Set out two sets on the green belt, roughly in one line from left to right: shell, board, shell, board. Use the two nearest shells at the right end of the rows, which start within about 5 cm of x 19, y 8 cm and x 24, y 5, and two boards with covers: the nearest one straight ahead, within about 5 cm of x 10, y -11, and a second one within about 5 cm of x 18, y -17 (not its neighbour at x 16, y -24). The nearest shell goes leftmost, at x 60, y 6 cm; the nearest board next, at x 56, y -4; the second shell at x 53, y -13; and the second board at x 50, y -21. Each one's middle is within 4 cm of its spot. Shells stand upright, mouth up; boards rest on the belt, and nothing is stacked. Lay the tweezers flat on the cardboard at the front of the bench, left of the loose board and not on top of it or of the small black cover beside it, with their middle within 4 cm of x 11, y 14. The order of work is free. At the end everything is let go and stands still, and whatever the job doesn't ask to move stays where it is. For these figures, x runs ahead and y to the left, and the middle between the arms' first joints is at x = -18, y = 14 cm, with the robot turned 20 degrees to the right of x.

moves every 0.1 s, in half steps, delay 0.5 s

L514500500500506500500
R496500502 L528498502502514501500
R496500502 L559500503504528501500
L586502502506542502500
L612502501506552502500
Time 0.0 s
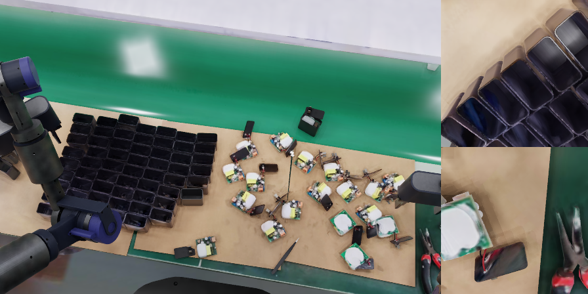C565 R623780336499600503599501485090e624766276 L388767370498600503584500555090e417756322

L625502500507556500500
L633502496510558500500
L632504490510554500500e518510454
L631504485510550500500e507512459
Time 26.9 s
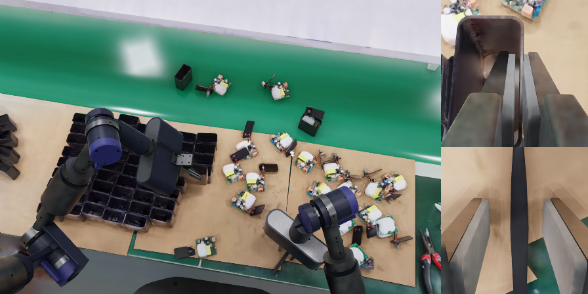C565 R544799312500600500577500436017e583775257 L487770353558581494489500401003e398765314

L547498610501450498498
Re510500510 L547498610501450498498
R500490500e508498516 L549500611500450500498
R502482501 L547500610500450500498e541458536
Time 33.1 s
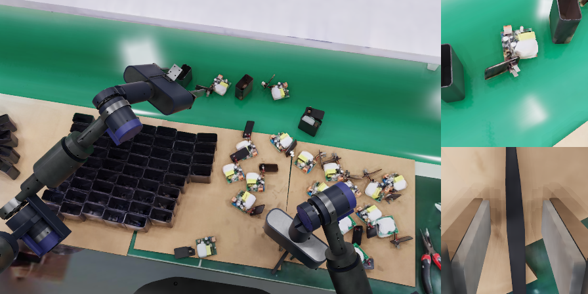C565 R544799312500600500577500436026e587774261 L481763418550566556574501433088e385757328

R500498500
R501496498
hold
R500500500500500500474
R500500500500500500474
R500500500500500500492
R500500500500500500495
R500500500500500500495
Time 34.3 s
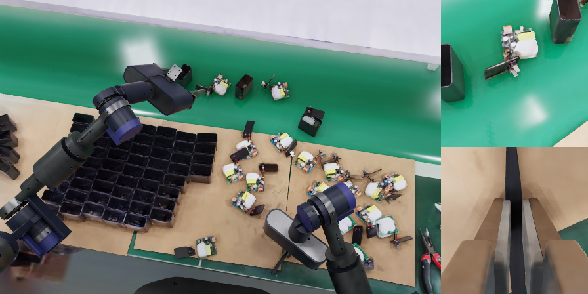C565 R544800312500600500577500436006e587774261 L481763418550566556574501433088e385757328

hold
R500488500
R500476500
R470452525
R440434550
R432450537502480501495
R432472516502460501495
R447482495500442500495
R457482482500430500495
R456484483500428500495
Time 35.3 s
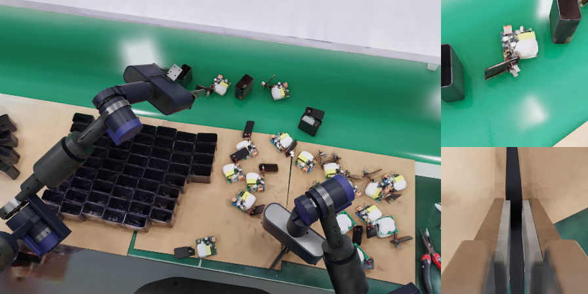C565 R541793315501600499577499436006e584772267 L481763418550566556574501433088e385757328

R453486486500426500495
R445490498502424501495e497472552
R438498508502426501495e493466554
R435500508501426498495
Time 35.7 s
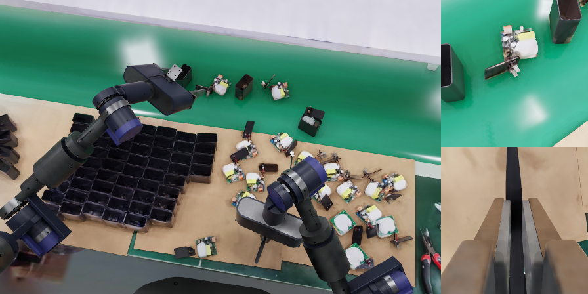C565 R528786318500600500594500466006e576766278 L481763418550566556574501433088e385757328

R435498508500428500495
R434498510500426500495
R434498510500424500495
R435498508500426500495
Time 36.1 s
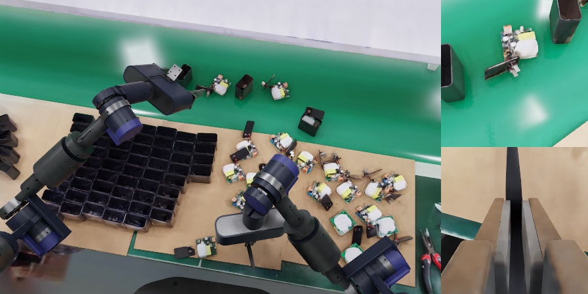C565 R517784316500600500597500523006e575761287 L481763418550566556574501433088e385757328

R435498508500428500495
R433498509502426501495
R433498509502426501495
R437498509500430500495
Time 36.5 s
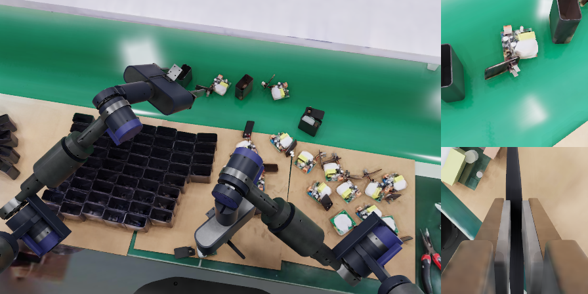C565 R503784318501600500569500573006e571753297 L481763418550566556574501433088e385757328

R438498508500432500495
R438528508500448500495e453484486
R440556509500464500495e452500468
R462560502500482500495
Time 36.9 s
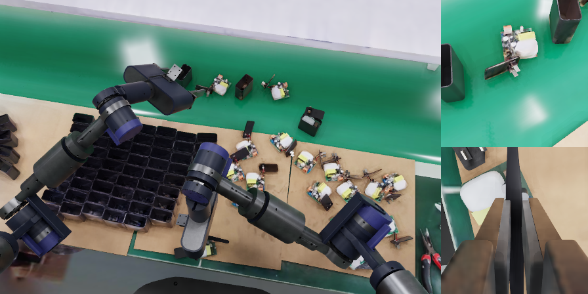C565 R489784320500600500518500598006e564744304 L481763418550566556574501433088e385757328

R481554499
R493540500
R500526500
R500512500e496512485
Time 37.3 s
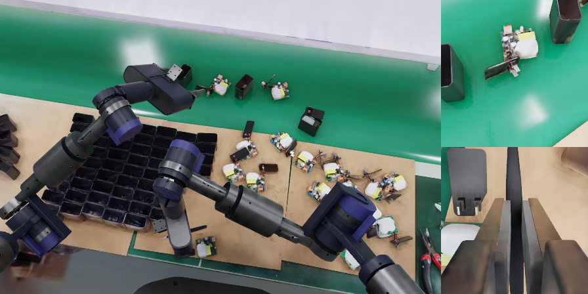C565 R475788322500600500472500596006e556738305 L481763418550566556574501433088e385757328

Re494508488
hold
hold
hold
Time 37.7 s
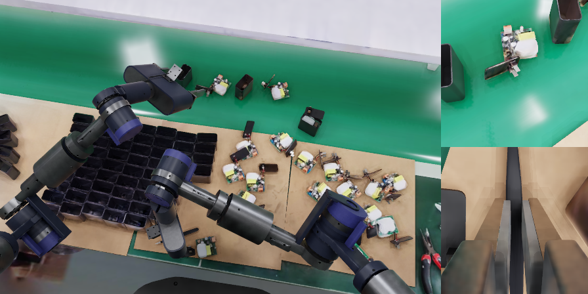C565 R471798322500600500468500595006e552740301 L481763418550566556574501433088e385757328

R500500500500498500514
R500500500500498500511
hold
hold
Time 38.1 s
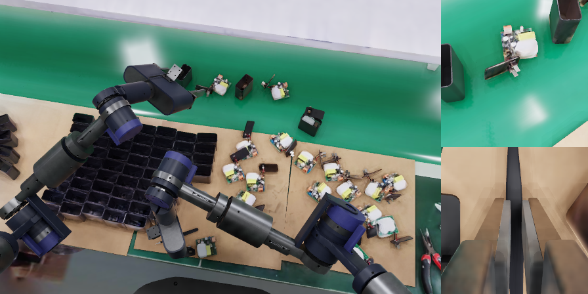C565 R471799322500600500467500595005e552741300 L481763418550566556574501433088e385757328

hold
hold
R500490500
R500478500
R500452500
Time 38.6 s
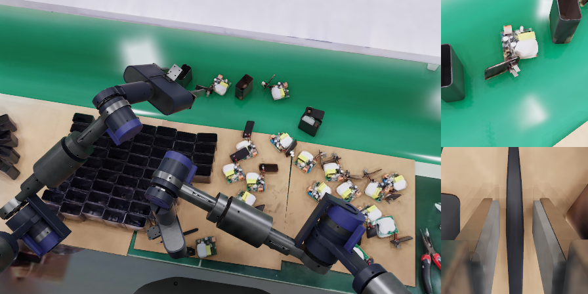C565 R471799322500600500467500594016e552741300 L481763418550566556574501433088e385757328

R500430500
R499432502500500500506
R499442502500500500506e481484499
R500452500502500501518e483490493
R498460499500500500517
R497468500500500500517
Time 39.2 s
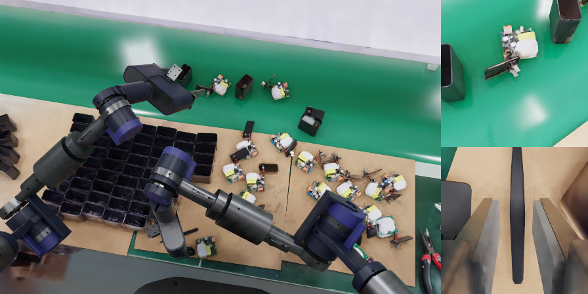C565 R471792322501600500467500594016e551739301 L481763418550566556574501433088e385757328

R499472502500500500513
R502482501500500500507
R500488500
R500494500e494504491
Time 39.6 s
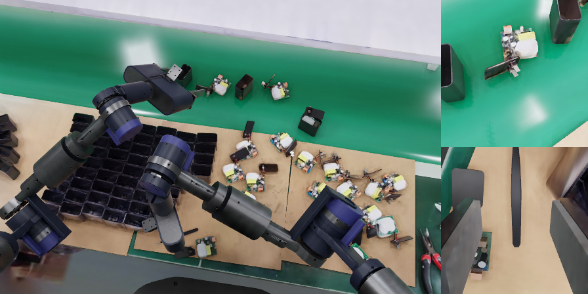C565 R471780322500600500467500594036e548735302 L481763418550566556574501433088e385757328

Re494504491
hold
hold
hold
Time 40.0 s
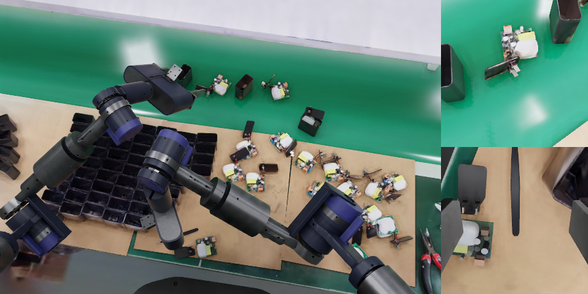C565 R471776322500600500467500594054e547733303 L481763418550566556574501433088e385757328

hold
hold
hold
hold
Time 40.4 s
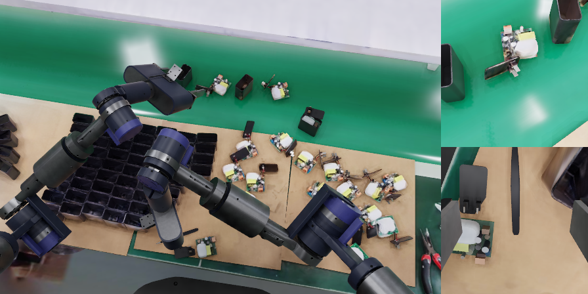C565 R471775322500600500467500594055e546733302 L481763418550566556574501433088e385757328

hold
hold
hold
hold
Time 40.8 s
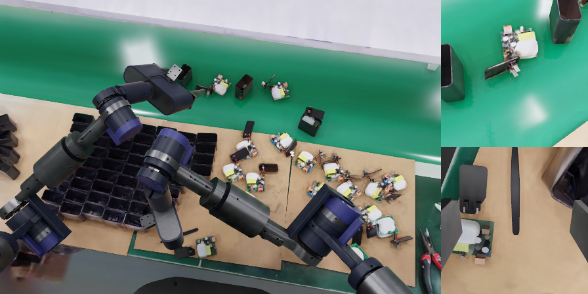C565 R471775322500600500467500594055e546733302 L481763418550566556574501433088e385757328

hold
hold
